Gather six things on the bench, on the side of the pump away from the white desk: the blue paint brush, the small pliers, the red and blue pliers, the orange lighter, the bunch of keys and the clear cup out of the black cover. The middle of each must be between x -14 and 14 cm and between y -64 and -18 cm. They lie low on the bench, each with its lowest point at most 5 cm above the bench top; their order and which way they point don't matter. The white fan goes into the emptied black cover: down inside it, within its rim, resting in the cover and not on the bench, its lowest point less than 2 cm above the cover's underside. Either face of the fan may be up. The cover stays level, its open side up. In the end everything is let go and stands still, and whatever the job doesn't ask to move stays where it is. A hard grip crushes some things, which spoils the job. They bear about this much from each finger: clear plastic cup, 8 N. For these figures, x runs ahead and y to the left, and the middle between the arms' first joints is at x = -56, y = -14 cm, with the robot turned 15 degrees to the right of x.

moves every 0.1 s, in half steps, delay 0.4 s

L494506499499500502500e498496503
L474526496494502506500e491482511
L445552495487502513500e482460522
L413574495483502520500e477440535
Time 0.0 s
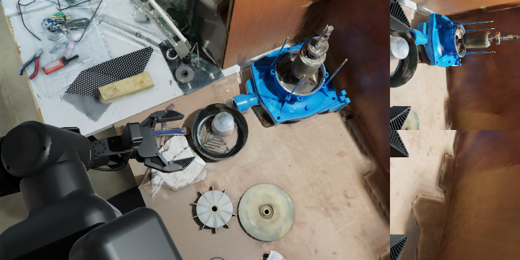C576 R609725204561558553565501424108e499714149 L504726305593529524525499403109e371670263

L384586496480502525500e475422546
L355592505477500531500e478410557
L330586516477496535500e485398568
L309576531478494538500e494392578
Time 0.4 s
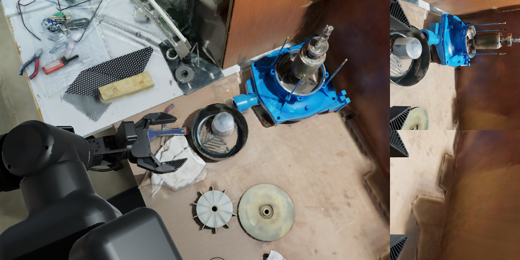C576 R609725204561558553565501424108e499714149 L494735304590538520525492403109e369663268

L298560547481492540500e506392587
L293542566485488540500e520396596
L298522582490488541500e534404599
L309506598495488539500e545416601
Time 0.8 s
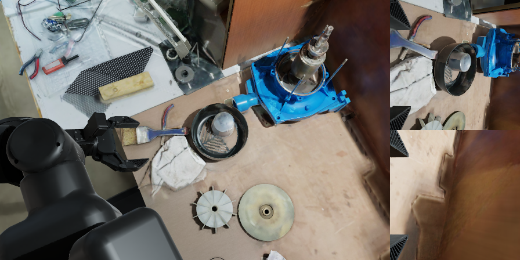C576 R609725204561558553565501424108e499714149 L461752308579559514531481407109e367645281

L329492612500490535500e553434599
L349484617502492532500e558450595
L373478620506492529500e559464589
L399476615508496526500e558478579
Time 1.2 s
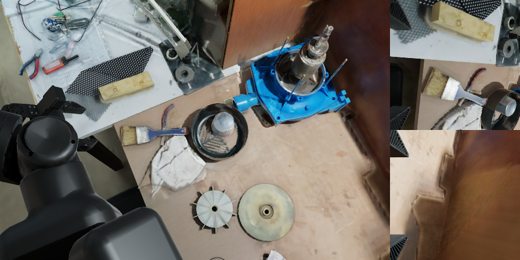C576 R609725204561558553565501424108e499714149 L421757326559579517546484413109e372626300

L422478605509498520500e552490568
L440480593511498516500e545500557
L457486572508500514500e538504546
L471490553506500510500e527504532
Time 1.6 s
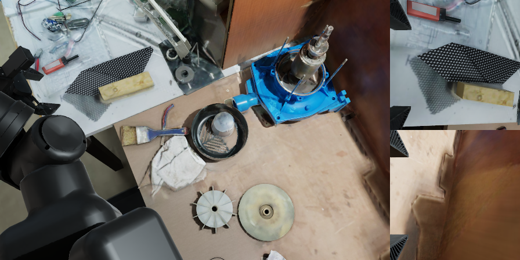C576 R609725204561558553565501424108e499714149 L394753351540588524554498416109e383618318

L484494530e515504518
L494498510e505504508
hold
hold
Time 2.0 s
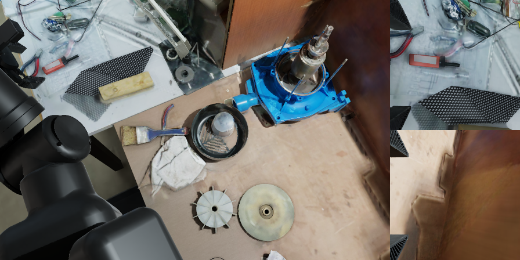C576 R609725204561558553565501424108e499714149 L385749367532590530555508417109e390618327

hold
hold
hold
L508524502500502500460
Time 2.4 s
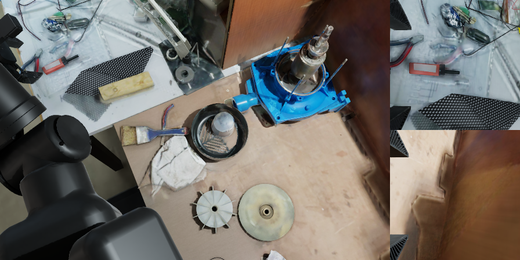C576 R609725204561558553565501424108e499714149 L384749369531590530555509417109e392619329

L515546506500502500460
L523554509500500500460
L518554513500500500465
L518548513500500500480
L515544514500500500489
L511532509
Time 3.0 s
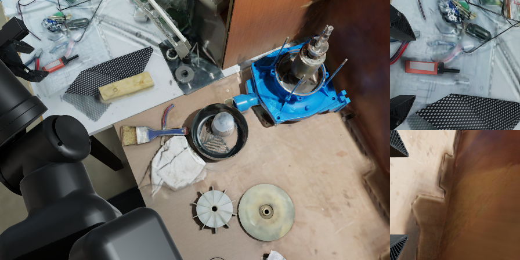C576 R609725204561558553565501424108e499714149 L386756370531590530555509417071e392624332

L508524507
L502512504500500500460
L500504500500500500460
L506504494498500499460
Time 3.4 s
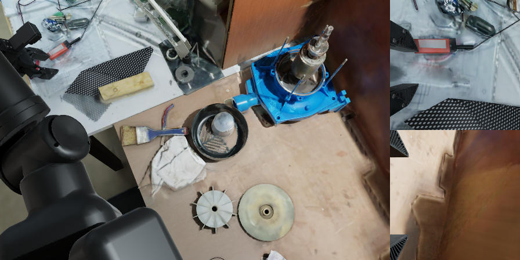C576 R609725204561558553565501424108e499714149 L390765372532590530554509416052e393631335

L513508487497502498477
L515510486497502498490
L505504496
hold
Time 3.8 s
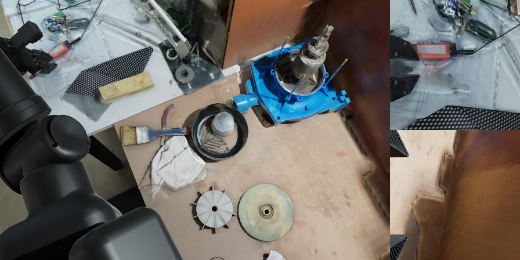C576 R609725204561558553565501424108e499714149 L388765375530590532555511417011e393633335

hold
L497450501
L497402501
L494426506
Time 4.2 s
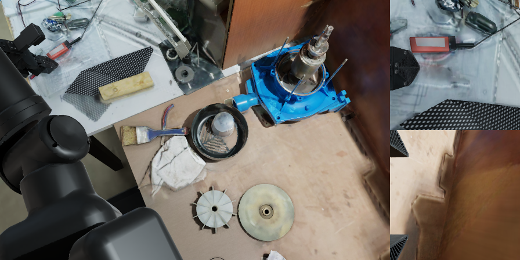C576 R609725204561558553565501424108e499714149 L390766373532590530554509417000e393630334

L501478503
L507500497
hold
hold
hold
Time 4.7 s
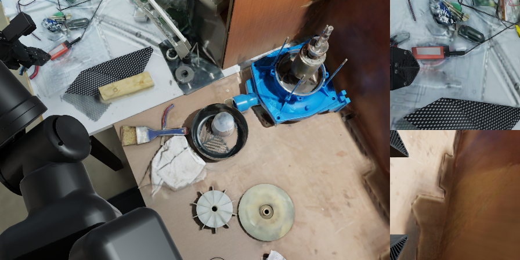C576 R609725204561558553565501424108e499714149 L390754373531590531555509417000e392621331

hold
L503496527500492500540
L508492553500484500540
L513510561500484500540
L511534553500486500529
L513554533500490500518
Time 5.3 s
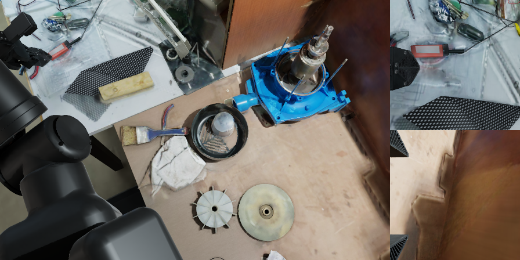C576 R609725204561558553565501424108e499714149 L390754375530590531557509418008e393621332

L511558521500494500509
L505548508
L502532504
L499516502500500500460
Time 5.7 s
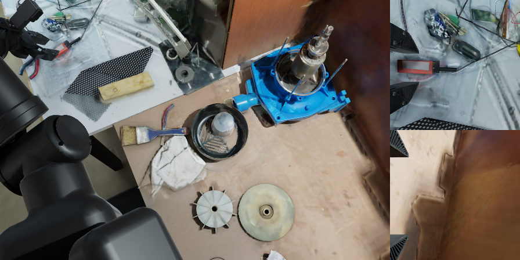C576 R609725204561558553565501424108e499714149 L391759385526590534565510425053e394625334

L501506503501500498460
L501500503501500498460
L500502500500500500473
L501502498500500500475
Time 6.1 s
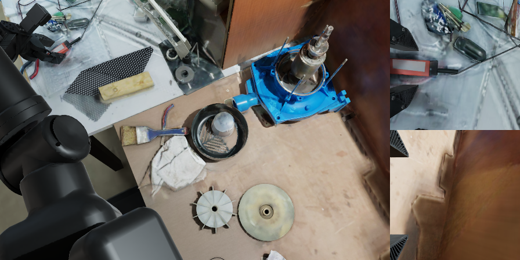C576 R609725204561558553565501424108e499714149 L392766386526590534566509426046e395632337

L501502498500500500475
L501502498500500500475
L501454498
L501404498
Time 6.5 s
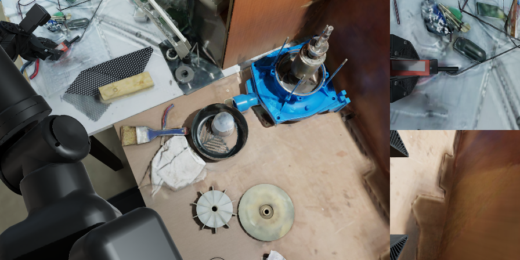C576 R609725204561558553565501424108e499714149 L392766386526590535566509426026e395630336

L497424510
L501476505
L507500497
hold
hold
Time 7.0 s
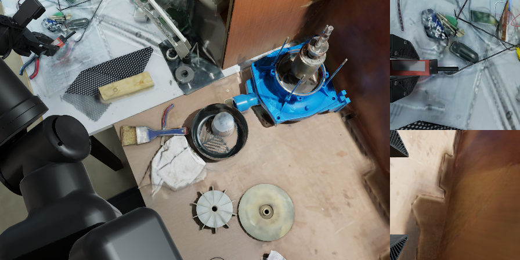C576 R609725204561558553565501424108e499714149 L391754387526590535566510426026e394623333

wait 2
L528492489501504498490
L554486476502508497490
L564484471502510497490
L564486471502510497490
L564488471502510497490
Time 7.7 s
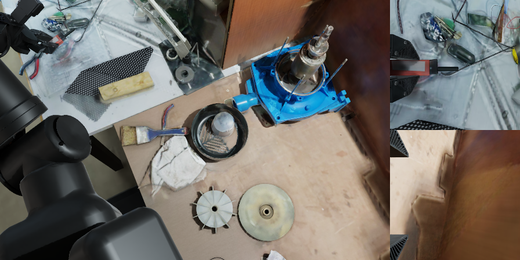C576 R609725204561558553565501424108e499714149 L394754385527590534565509425026e394620332

L564488471502510497490
L564486471502510497490
L564488471501510498490
L562488470501510498490
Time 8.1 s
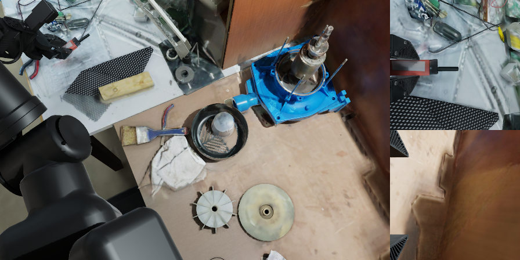C576 R609725204561558553565501424108e499714149 L407751379532589534560509420026e395616331

L565488469502510497490
L565488469502510497490
L565490469501512498490
L562490470501512498490
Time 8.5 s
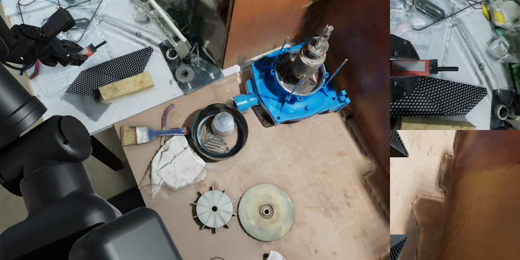C576 R609725204561558553565501424108e499714149 L421749373536588532553509416026e397612330

L564488471499510497490
L564490471499510497490
L566490472502510497490
L565490469501510498490
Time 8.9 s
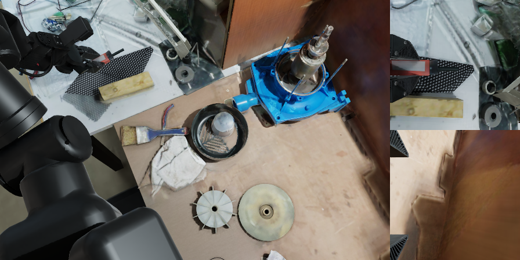C576 R609725204561558553565501424108e499714149 L434747366540587530546509412026e398610330

L566490467501510498490
L567490470501512498490
L566492467499512497490
L566492467501510498490
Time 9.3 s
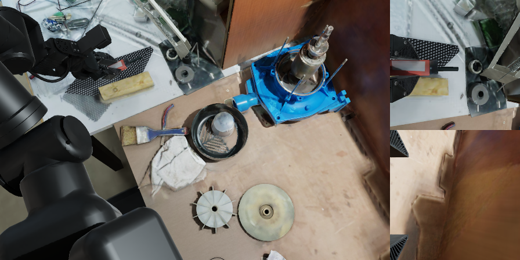C576 R609725204561558553565501424108e499714149 L447745360543586527540509409026e400609330

L566494467501510498490
L569492466499512497490
L568492468498512499490
L568492468500512500490
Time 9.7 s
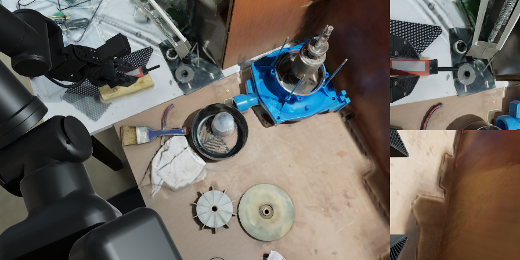C576 R609725204561558553565501424108e499714149 L460744354545586525533509406026e402609332

L569492466501512498490
L569494466499510497490
L568494468499510497490
L569492469501512498490
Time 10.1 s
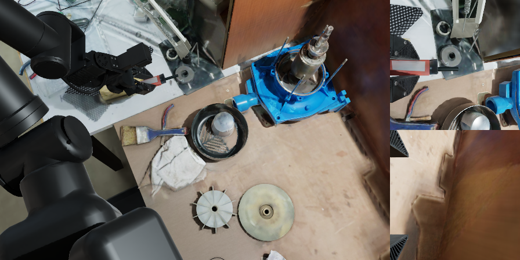C576 R609725204561558553565501424108e499714149 L473742347547586521525509404026e403612335

L569494469501512498490
L572492468499512497490
L571494467500512500490
L571494470501510498490
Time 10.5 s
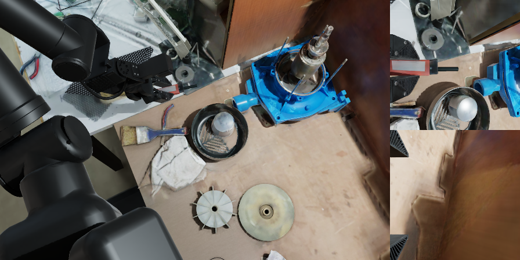C576 R609725204561558553565501424108e499714149 L486742340549586517518509402026e406618339

L574492469499510497490
L571494470501510498490
L572494473501512498490
L571496470500512500490
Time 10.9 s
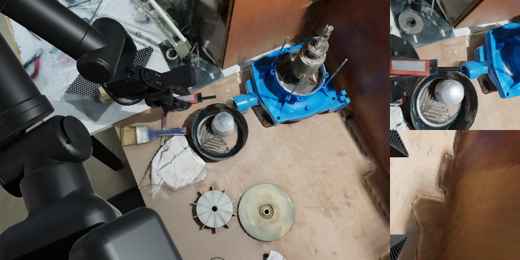C576 R609725204561558553565501424108e499714149 L500741333550586513510509401026e409629345

L574494474501510498490
L574494469499510497490
L571498470500510500490
L571498470500510500490
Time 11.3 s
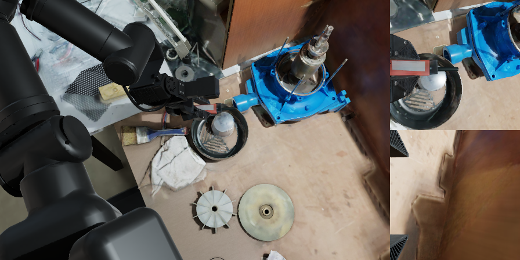C576 R609725204561558553565501424108e499714149 L512742327549587509502509400026e416644349

L574498469499510497490
L571500470500510500490
L568504471501510503490
L569504469500510500490
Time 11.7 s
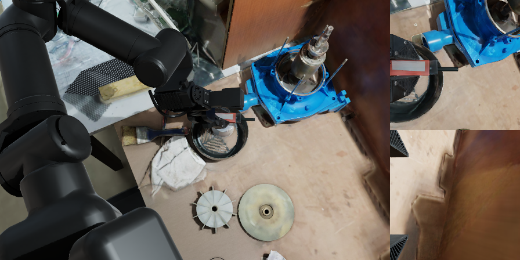C576 R609725204561558553565501424108e499714149 L526742320549587505493509401026e427662350

L567508470500510500490
L565512469501510503490
L565510469501510503490
L565514469501510503490
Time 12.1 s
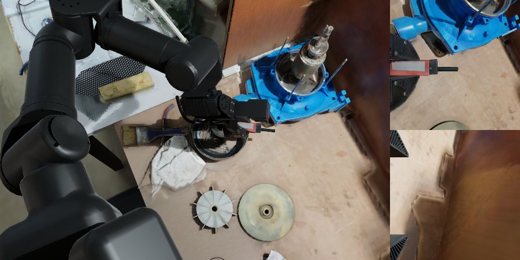C576 R609725204561558553565501424108e499714149 L540743314549587501486509401026e442674348

L564518471501510503490
L562520470501510503490
L559526472501508503490
L556532473501508503490
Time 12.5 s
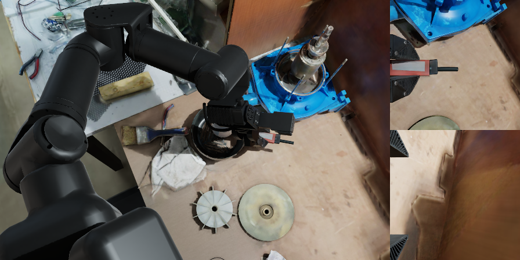C576 R609725204561558553565501424108e499714149 L553746307547588498478509403026e457679344

L553536473502510504490
L548544477503508502490e552492475
L543552479502506501490e545496475
L528546489502506504490
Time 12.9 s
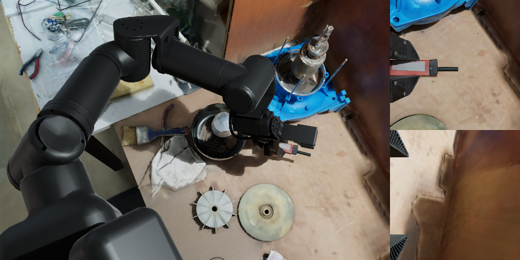C576 R609725204561558553565501424108e499714149 L565752301545589495472509405026e470681338

L517540491
L514540497
L505536499
L499528497
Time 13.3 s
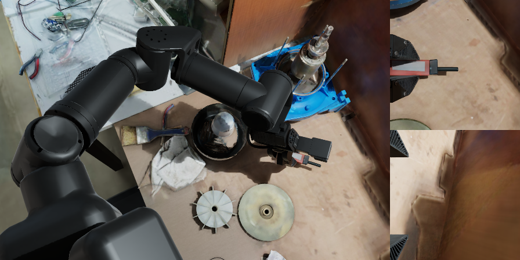C576 R609725204561558553565501424108e499714149 L573762296543590493466509406026e479681333

L501514498500500500520
L499506497500500500520
L500502500500500500517
L500502500500500500507
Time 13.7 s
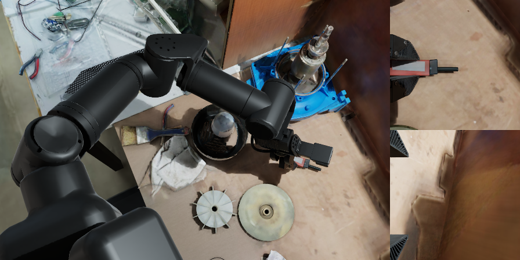C576 R609725204561558553565501424108e499714149 L575768296543590494466510406026e481683330

hold
hold
hold
hold
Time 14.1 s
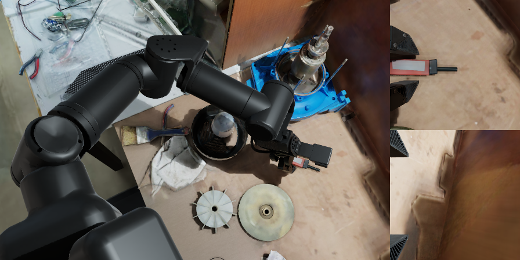C576 R609725204561558553565501424108e499714149 L575769296543590494466510406044e481683330

L488452500500500500536
L477404503500500500536
L496424507499500497526
L506472506499500497509
hold
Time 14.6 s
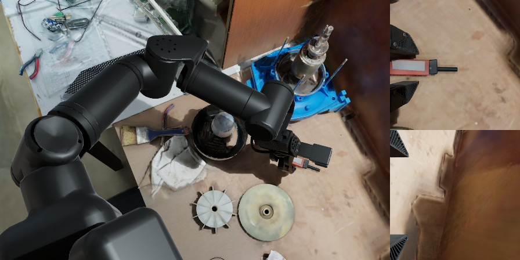C576 R609725204561558553565501424108e499714149 L573767295541591494466509406054e481682331

hold
hold
hold
hold
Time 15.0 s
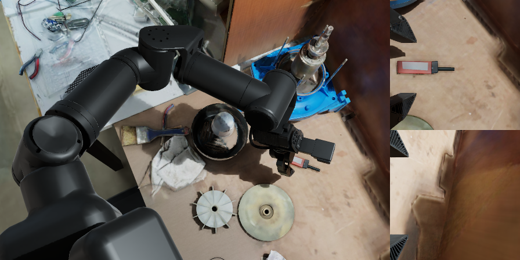C576 R609725204561558553565501424108e499714149 L573757296543590493466509406080e480680334

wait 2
L475460506501506498500
L451424513499512497500
L446432521499514495500
L442458519498514496500
L437474516499514497500e439458543
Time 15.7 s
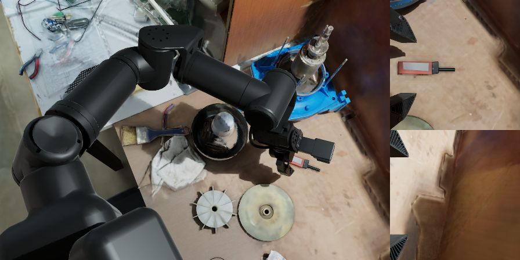C576 R609725204561558553565501424108e499714149 L570755296542590492464509407080e477678336

L436478518499514497500e435456538
L432484520498516499500
L433486518498514499500
L433490518501514498500
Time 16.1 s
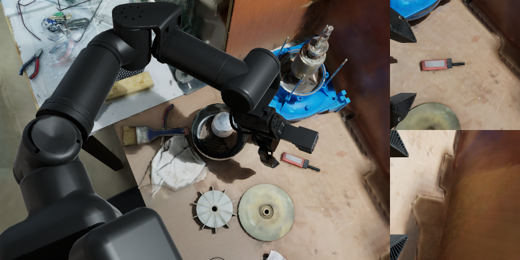C576 R609725204561558553565501424108e499714149 L558744300544589486455508411080e465672345

L431492517500516500500
L430494516499514502500
L430494519500514500500
L430496519500516500500
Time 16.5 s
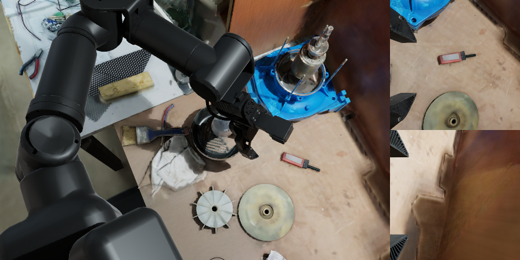C576 R609725204561558553565501424108e499714149 L544740304543588481446508417080e451664351

L429500518499514502500
L427502517499514502500
L426502519501514503500
L427502517501514503500
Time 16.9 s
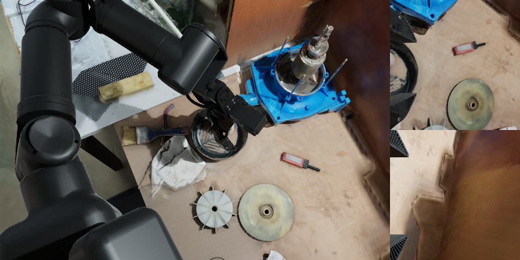C576 R609725204561558553565501424108e499714149 L530739308540588476436508423080e435657352

L429502518501514503500
L426504519501514503500
L428506520501514503500
L426506519500514504500
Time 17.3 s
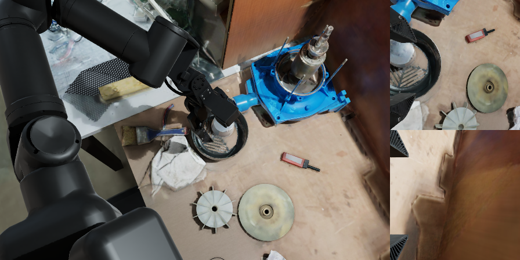C576 R609725204561558553565501424108e499714149 L516738312537589472428508431080e420649350

L426506519501514505500
L428506523502514504500
L428506523502514504500
L427508524503512507500
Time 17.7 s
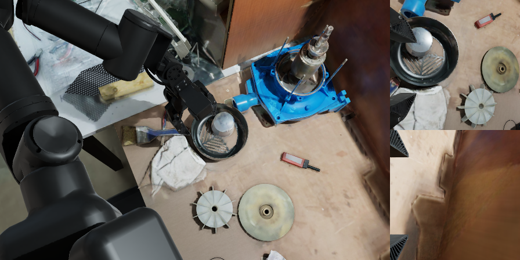C576 R609725204561558553565501424108e499714149 L502738316532589468420507440080e407641346

L428508523503512507500
L428506523502514504500
L427506524504514505500
L427508524504512505500
